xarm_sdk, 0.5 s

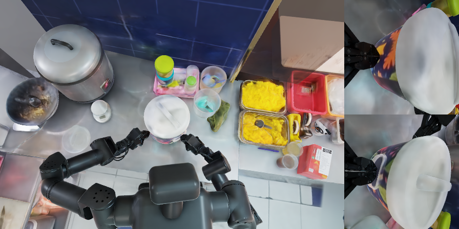R 359 -82 125, 55 48 -69, 73 -68 11, 0. L 393 134 104, 47 -54 -69, -79 -61 -6, 0. Camera 67 3 1452, 31 -2 -95, -3 -100 1
right.set_servo_cartesian([359.0, -81.8, 124.9, 170.8, -45.8, 53.8])
right.set_gripper_position(0)
left.set_servo_cartesian([393.5, 133.9, 104.2, -175.3, -45.9, -55.5])
left.set_gripper_position(0)

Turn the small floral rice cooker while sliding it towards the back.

right.set_servo_cartesian([359.8, -60.1, 138.2, 174.4, -47.3, 45.4])
left.set_servo_cartesian([423.6, 140.0, 119.7, -169.5, -46.7, -65.6])
